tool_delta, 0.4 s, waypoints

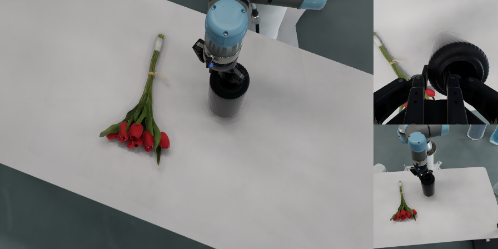R 68 1224 407, 0 100 1, 78 0 -62, 27. Camera 1429, 0 97 22, 100 0 0

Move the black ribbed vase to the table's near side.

R541446514500500500473
